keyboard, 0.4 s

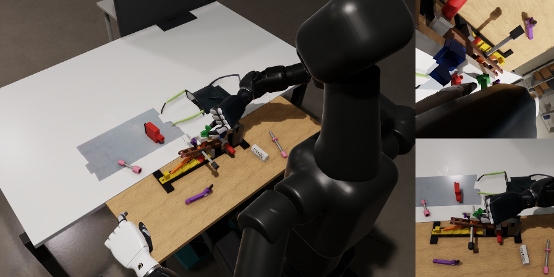R 5 916 872, -66 72 -20, -2 -29 -96, 23, tips -31 86 170, -32 133 176, -33 99 117, -52 101 114, -69 103 109. L -191 890 533, -13 48 86, -73 -64 25, 39, tips -8 83 174, -7 140 185, 6 98 122, 25 101 123, 44 103 122. Camera 1054, 0 74 68, 100 0 0

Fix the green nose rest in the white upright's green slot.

R> d15 r21 w2 z6 L> z3
